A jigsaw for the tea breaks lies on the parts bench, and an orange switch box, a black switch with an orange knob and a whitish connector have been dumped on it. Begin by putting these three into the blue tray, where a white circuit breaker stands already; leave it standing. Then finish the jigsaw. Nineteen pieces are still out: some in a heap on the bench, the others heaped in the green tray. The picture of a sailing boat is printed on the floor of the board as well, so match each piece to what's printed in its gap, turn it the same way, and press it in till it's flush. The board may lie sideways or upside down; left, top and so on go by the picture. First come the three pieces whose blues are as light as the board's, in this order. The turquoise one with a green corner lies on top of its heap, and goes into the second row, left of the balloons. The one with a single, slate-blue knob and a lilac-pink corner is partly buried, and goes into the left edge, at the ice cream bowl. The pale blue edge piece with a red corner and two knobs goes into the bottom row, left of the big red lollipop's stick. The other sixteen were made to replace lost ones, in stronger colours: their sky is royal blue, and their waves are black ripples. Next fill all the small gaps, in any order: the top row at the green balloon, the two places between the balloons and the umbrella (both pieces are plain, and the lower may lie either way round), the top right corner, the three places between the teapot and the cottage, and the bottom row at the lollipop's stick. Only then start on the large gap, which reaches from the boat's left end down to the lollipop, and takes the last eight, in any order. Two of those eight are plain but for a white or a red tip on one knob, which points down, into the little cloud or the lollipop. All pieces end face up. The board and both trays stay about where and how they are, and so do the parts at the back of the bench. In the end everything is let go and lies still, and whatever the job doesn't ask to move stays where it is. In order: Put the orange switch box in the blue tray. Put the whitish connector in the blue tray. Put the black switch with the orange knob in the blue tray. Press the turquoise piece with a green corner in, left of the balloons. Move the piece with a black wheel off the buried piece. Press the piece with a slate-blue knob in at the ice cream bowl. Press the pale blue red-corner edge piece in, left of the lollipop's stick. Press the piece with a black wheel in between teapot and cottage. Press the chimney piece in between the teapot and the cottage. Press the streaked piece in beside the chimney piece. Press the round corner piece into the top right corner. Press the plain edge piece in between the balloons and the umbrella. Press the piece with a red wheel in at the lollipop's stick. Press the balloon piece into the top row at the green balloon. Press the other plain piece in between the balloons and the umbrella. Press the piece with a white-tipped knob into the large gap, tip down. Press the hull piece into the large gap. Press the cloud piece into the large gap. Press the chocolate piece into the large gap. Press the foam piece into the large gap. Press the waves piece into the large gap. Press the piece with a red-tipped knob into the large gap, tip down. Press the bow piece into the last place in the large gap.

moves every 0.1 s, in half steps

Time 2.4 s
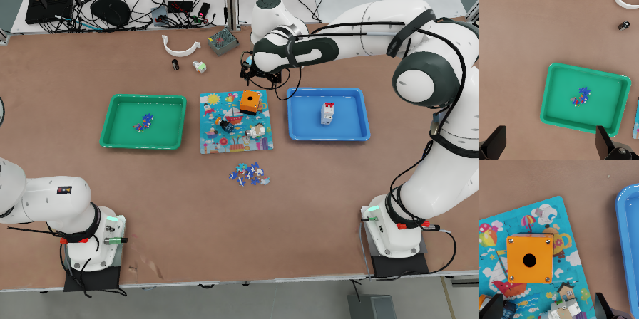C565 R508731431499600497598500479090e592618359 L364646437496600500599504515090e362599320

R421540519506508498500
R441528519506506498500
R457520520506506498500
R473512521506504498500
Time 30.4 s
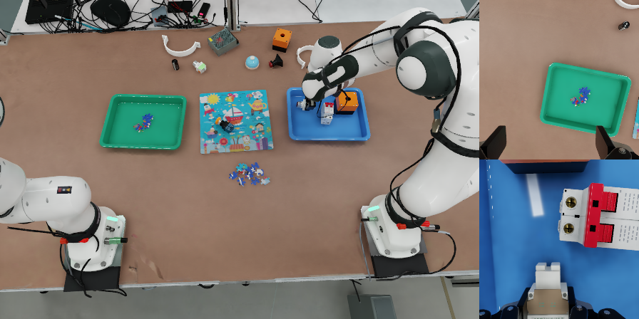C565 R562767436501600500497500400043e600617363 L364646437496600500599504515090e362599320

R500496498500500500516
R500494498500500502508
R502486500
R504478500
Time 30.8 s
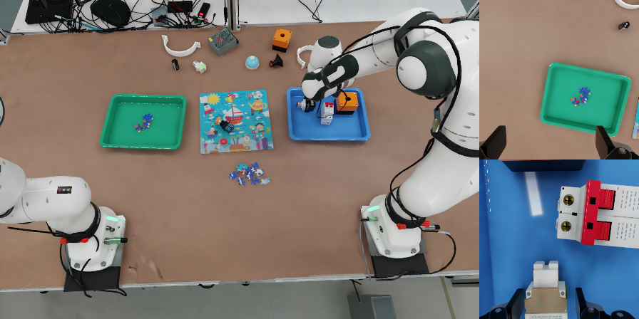C565 R562767436500600499497499400055e600617363 L364646437496600500599504515090e362599320

R504462500
R504448500
R502434498
R500428498502498500500
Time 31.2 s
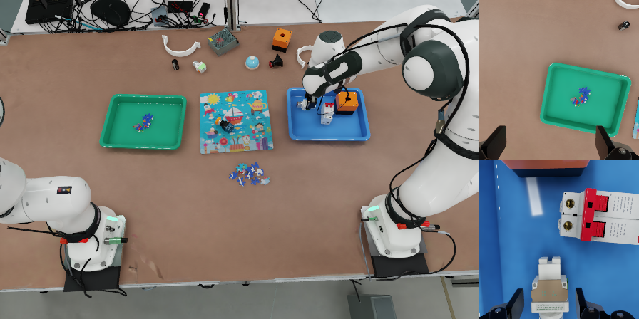C565 R562761436500600499497499400055e602614360 L364646437496600500599504515090e362599320

R496428494502494500500
R494430492502490500500
R485442487502482500500
R477452485502476500500
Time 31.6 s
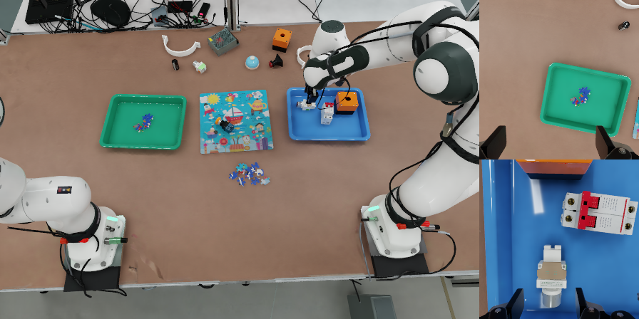C565 R560752436500600499503499400055e604611355 L364646437496600500599504515090e362599320

R465466482502464500500
R455478482502456498500
R441490479502444498500
R429496481502434498500
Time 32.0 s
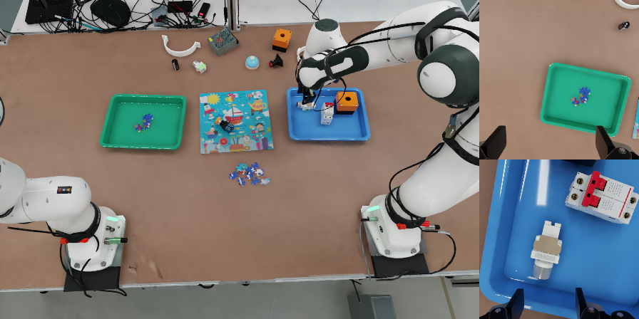C565 R553748432498600499522499402055e604609353 L364646437496600500599504515090e362599320

R415504482504422496509
R405510486504414496509
R392518487504404496508
R384526487504398494500
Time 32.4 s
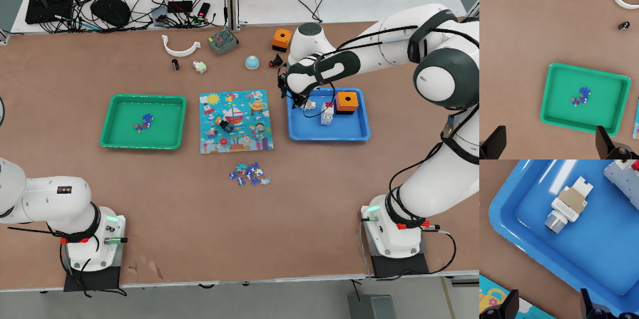C565 R537748425497600498566500424064e600611353 L364646437496600500599504515090e362599320

R378528489506392494500
R372528488506390496500
R370524490506388496500
R368518490506386496500
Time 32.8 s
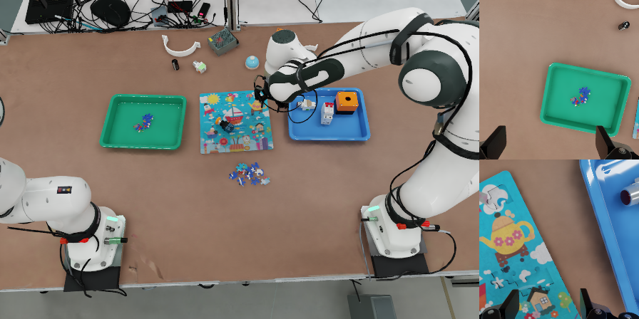C565 R518749419498600497596501472064e594616357 L364646437496600500599504515090e362599320

R370514492506388496500
R370510492506390496500
R376508495506396498500
R380506497508402498500
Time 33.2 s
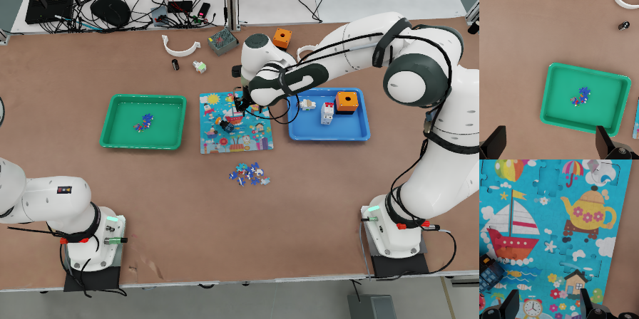C565 R499749414499600496596502529064e588622361 L364646437496600500599504515090e362599320

R392504501508410498500
R400502504508418498500
R412500506508428498500
R420500508508436498500
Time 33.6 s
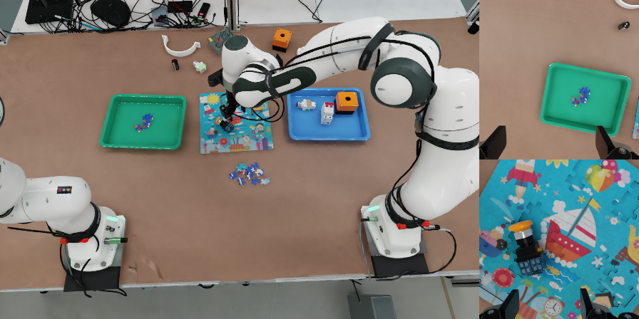C565 R485746410499600496575503566064e582628363 L364646437496600500599504515090e362599320

R433502511508448498500
R443502514508458496500
R457504516508470496500
R467506519508476496500
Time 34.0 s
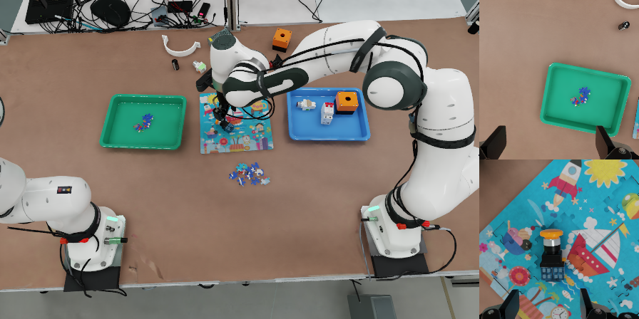C565 R478744409499600496560504580064e579631364 L364646437496600500599504515090e362599320

R477508521508484498500
R485510521508490498500
R489512522508494496500
R493514520508496496500
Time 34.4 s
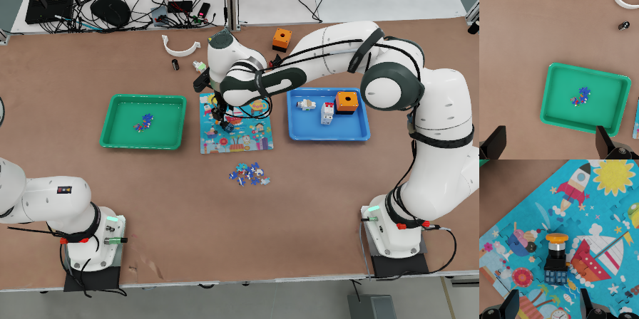C565 R477744409499600496556504583064e578633365 L364646437496600500599504515090e362599320

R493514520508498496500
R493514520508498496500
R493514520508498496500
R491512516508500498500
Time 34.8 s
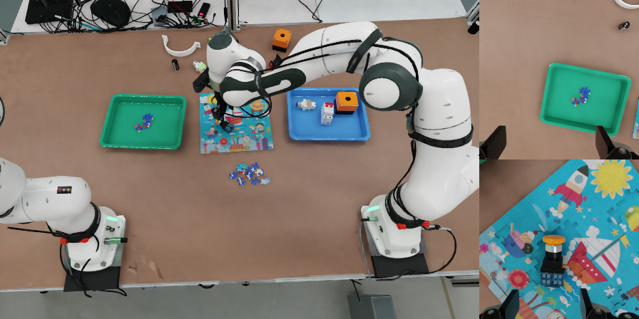C565 R476745410500600498555502584064e578633365 L364646437496600500599504515090e362599320

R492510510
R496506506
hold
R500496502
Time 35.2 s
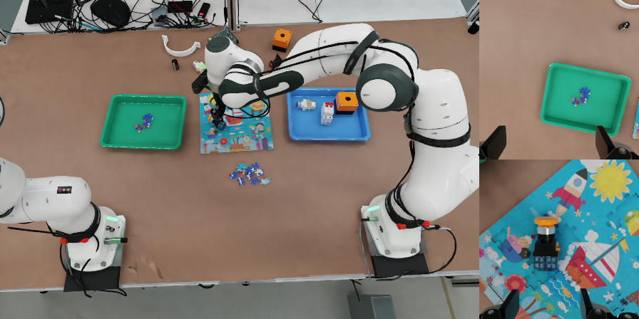C565 R475746411500600499555501583064e577635365 L364646437496600500599504515090e362599320

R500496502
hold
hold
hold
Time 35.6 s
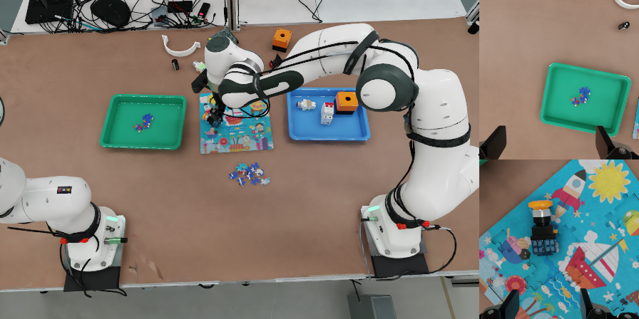C565 R475746411500600499556500583064e577635365 L364646437496600500599504515090e362599320

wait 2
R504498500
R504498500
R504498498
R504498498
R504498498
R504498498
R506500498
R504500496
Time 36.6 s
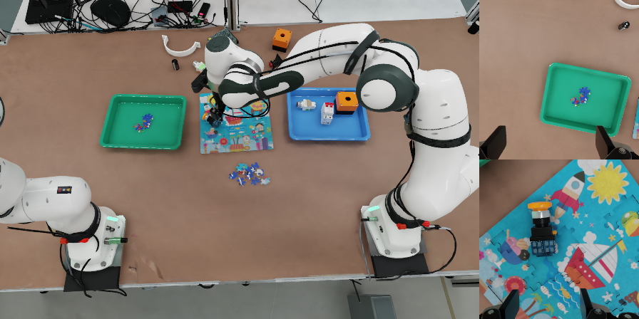C565 R475745411500600500556500583064e577635365 L364646437496600500599504515090e362599320

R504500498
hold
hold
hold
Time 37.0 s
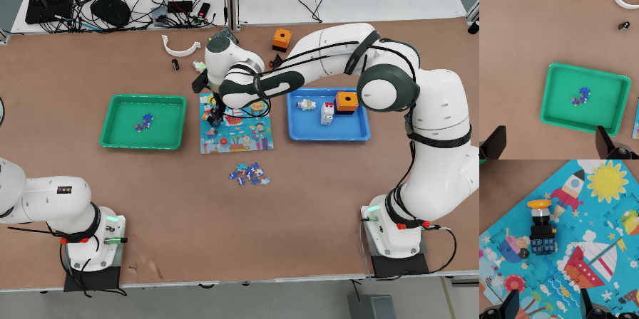C565 R476745411500600500556500583064e577634365 L364646437496600500599504515090e362599320

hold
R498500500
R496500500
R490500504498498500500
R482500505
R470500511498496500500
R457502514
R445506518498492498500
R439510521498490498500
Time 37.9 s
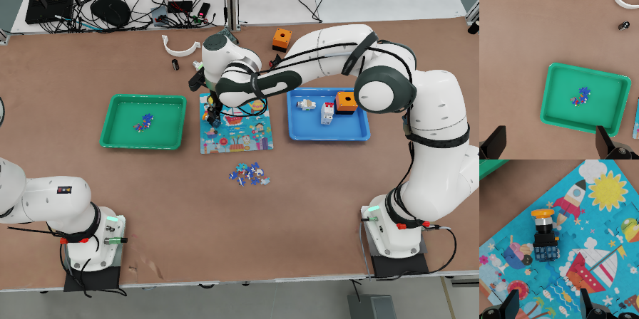C565 R472744412499600501555500583064e575636365 L364646437496600500599504515090e362599320

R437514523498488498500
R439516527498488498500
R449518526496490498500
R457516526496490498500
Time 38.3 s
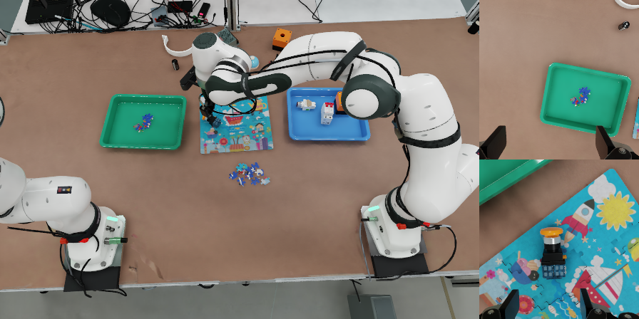C565 R465744414499600501553500585064e570643365 L364646437496600500599504515090e362599320

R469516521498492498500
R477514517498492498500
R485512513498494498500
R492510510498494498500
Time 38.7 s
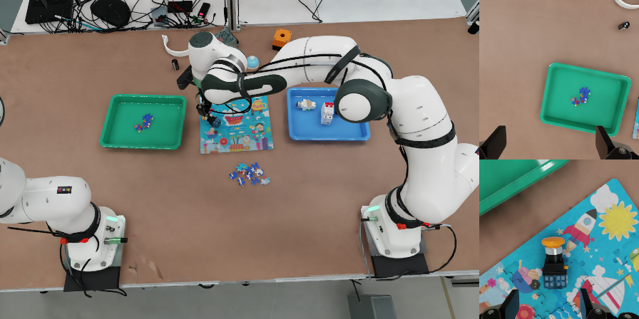C565 R462745415499600501552500585064e568647365 L364646437496600500599504515090e362599320

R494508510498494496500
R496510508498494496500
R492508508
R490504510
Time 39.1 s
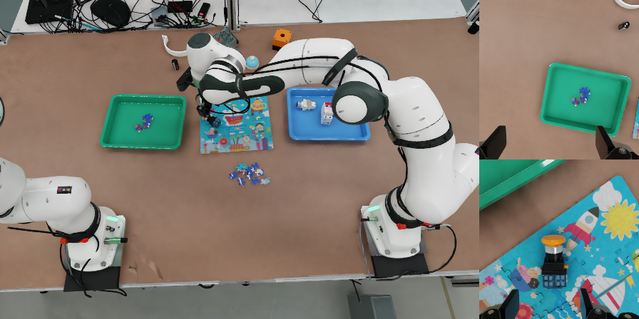C565 R462746415501600499550500586064e567649365 L364646437496600500599504515090e362599320

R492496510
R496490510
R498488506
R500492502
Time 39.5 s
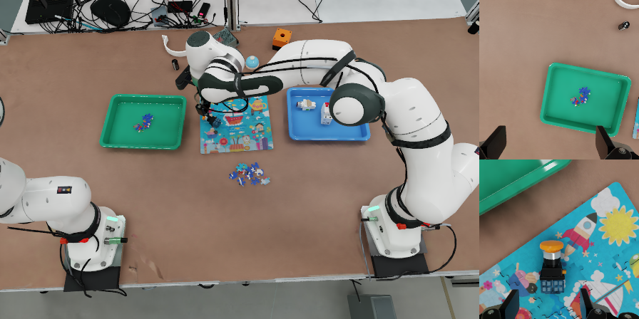C565 R461746417500600500550500587064e566651366 L364646437496600500599504515090e362599320

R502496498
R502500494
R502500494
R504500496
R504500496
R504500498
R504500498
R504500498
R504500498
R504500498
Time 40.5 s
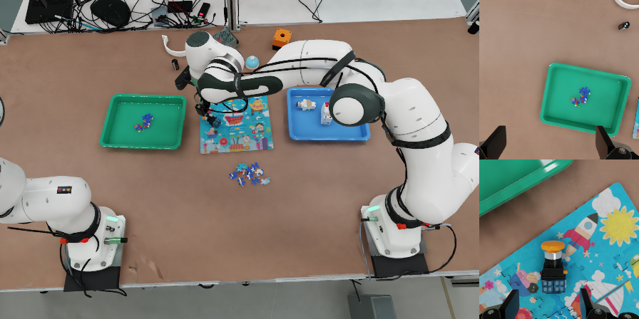C565 R461746416501600500550500587064e566651365 L364646437496600500599504515090e362599320

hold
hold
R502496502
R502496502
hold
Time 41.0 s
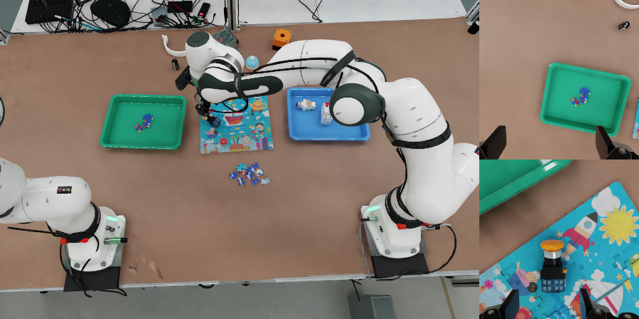C565 R461746416501600500550500587064e566651365 L364646437496600500599504515090e362599320

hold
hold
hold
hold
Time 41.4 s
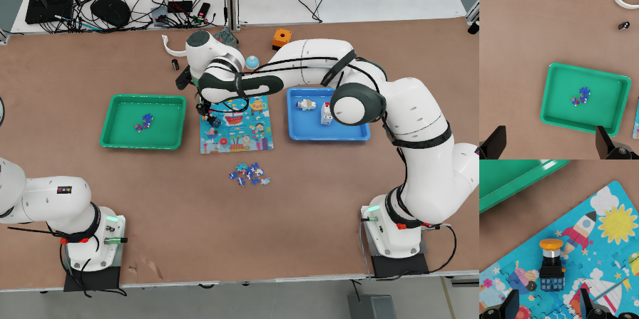C565 R462746417501600500550500587064e566651365 L364646437496600500599504515090e362599320

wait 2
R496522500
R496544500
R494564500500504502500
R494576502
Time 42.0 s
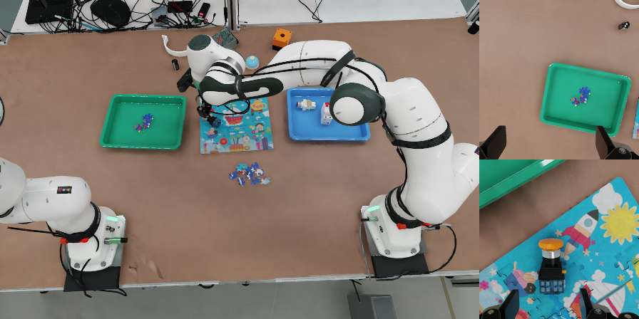C565 R462750416501600500550500587064e566652366 L364646437496600500599504515090e362599320

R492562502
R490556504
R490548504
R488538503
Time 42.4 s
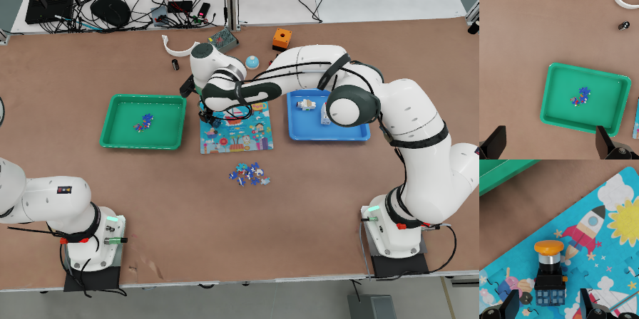C565 R463758416500600499551501586064e565655367 L364646437496600500599504515090e362599320

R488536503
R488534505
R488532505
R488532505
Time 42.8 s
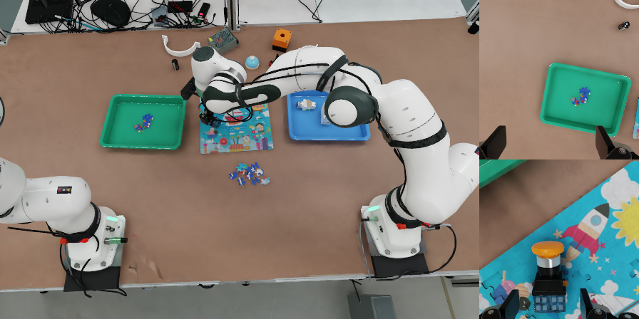C565 R463761416500600498551501586064e565656367 L364646437496600500599504515090e362599320

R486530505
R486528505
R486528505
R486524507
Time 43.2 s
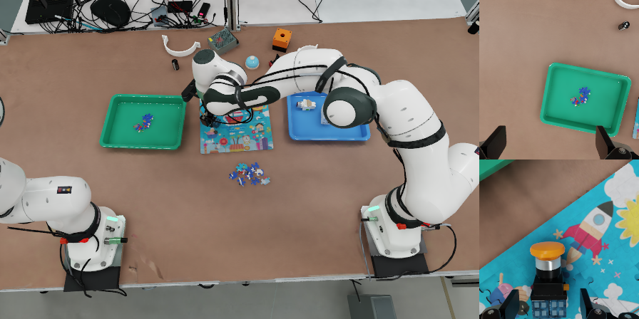C565 R463764416500600498551502586064e565658367 L364646437496600500599504515090e362599320

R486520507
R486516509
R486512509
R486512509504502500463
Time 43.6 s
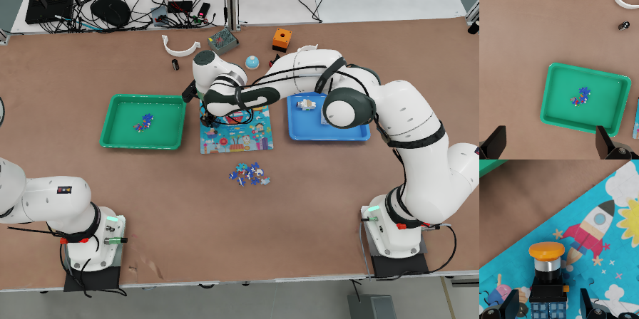C565 R463765416500600498551502586064e565658367 L364646437496600500599504515090e362599320

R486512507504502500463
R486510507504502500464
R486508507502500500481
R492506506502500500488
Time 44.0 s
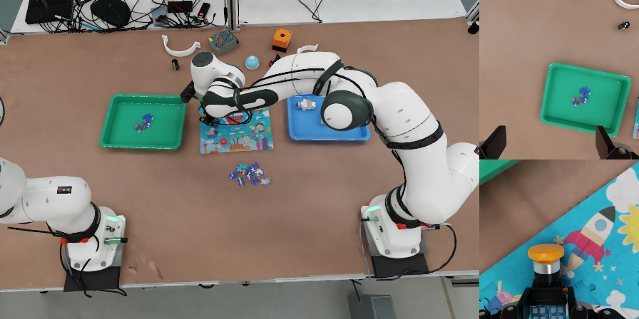C565 R461765416500600500551500586039e563660367 L364646437496600500599504515090e362599320

R498506504500500500488
R502506502498500498488
R506506500
R506506498
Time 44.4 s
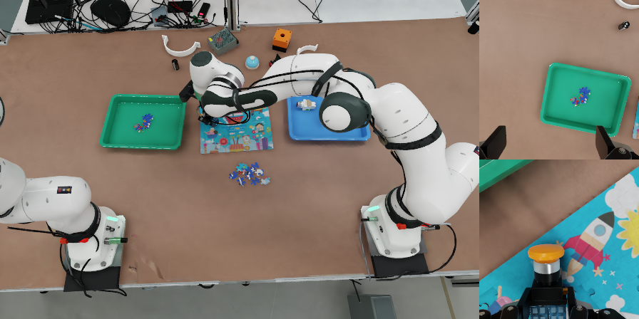C565 R460765417500600500552500586039e563661367 L364646437496600500599504515090e362599320

R506506498
R508506496
R508506496
R506506496
R506506496
R506506496
R506506496
R506506496
R506506496
R506506496
R506506496
R506506496
R506506496
R506506496
R506506496
R506500496
R506496496
R508484496
R510474496
R518462497
R526450497498496500490
R544438496498494500490
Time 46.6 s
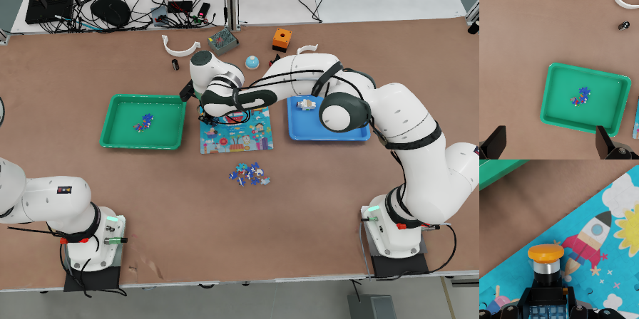C565 R461765418500600500552500585039e564660367 L364646437496600500599504515090e362599320

R560430493498490500490
R583424488498486500490
R601424482500482502490
R625428479500478502490
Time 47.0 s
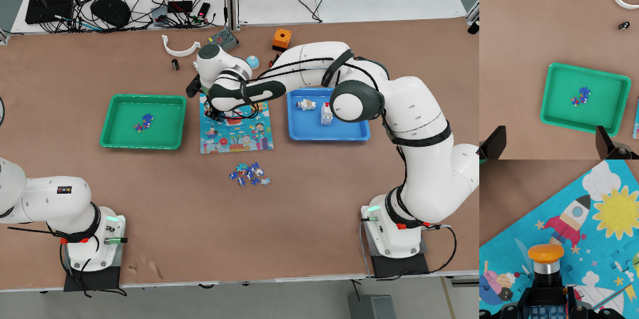C565 R468760419501600500549499587039e568653368 L364646437496600500599504515090e362599320

R647434474500476502490
R669436471498474502490
R684438468498472502490
R698438467500472502490
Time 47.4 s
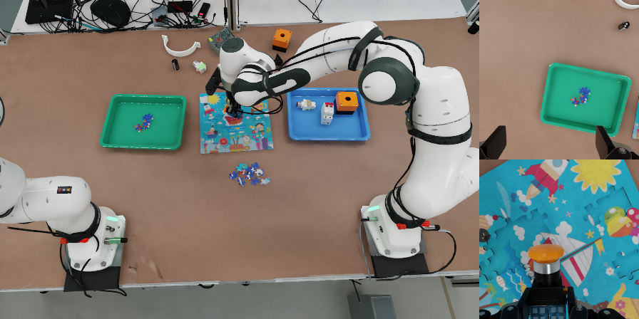C565 R489755420501600500538500593039e583634369 L364646437496600500599504515090e362599320

R706438463500472502490
R708438459500472502490
R710438455498474502490
R704438457500474502490
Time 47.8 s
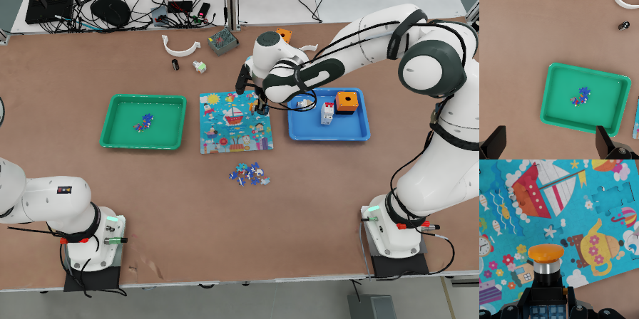C565 R516749420501600499524501597039e599619364 L364646437496600500599504515090e362599320

R698440459500476502490
R686446462502478500490
R676450464504480500490
R656460465504482500490
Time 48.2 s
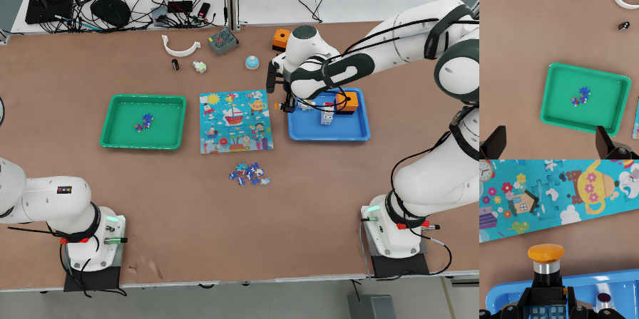C565 R541744419501600498512502599039e609608353 L364646437496600500599504515090e362599320

R640468466504484502490
R617480469504486500490
R599490472506490500490
R577508475506494502490
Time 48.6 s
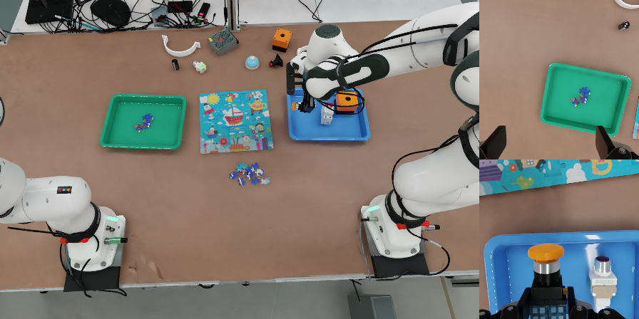C565 R555742417501600498504502600039e613604345 L364646437496600500599504515090e362599320

R561520477504496502490
R547534478
R537542484
R527552487
